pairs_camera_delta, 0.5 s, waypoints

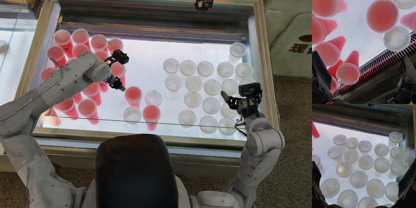R 319 -62 988, -18 -78 60, 98 -18 7, 126. L -184 -99 1135, 18 14 97, 76 61 -23, 112. Camera 1331, 1 -39 -92

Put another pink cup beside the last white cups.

L: position x=-104 y=+17 z=-17 rotation rx=+7.6 ry=+2.3 rz=-11.4 grip=+1
